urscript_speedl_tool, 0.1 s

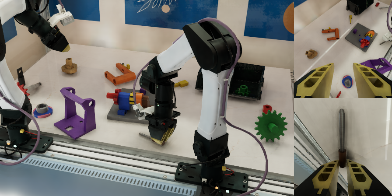R 45 739 955, -4 98 -19, 61 18 77, 15. L -280 527 1206, 60 74 30, 44 0 -90, 40. Camera 756, 0 52 85, 100 0 0

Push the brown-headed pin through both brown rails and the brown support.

speedl(in_tool([0.005, -0.011, -0.095, -0.01, 0.08, -0.02]), a=5) # right
rq_move(255) # right
speedl(in_tool([0.000, 0.000, 0.000, 0.00, 0.00, 0.00]), a=5) # left
rq_move(145) # left
